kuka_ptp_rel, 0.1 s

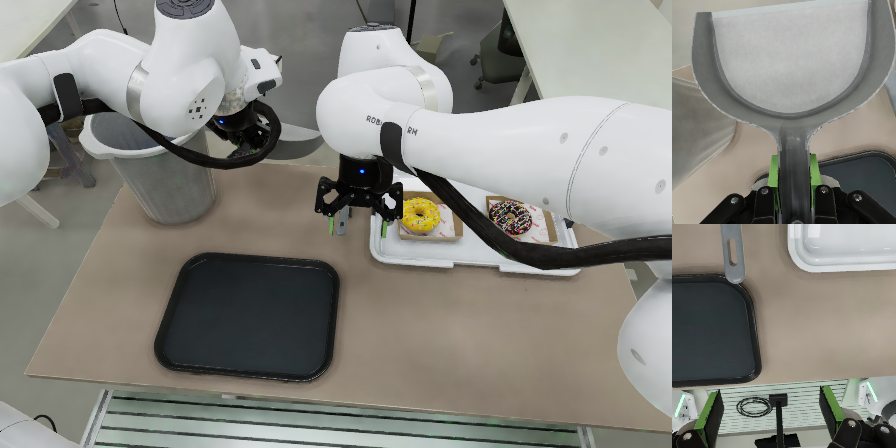R joints 37 14 3 -94 11 96 41, 409 -1 193, -29 1 -96, -2 -100 0, 87. L joints -19 -9 -2 -120 7 128 -11, 552 213 250, 30 -2 -95, -21 -98 -5, 27. Camera -65 -3 823, 62 5 -79, 8 -100 0

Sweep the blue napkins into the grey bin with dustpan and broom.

R: GRIP(87.6)
L: PTP_REL {A1 0.09, A2 0.57, A3 -0.23, A4 -1.76, A5 0.42, A6 2.91, A7 -1.12}
L: GRIP(0.4)
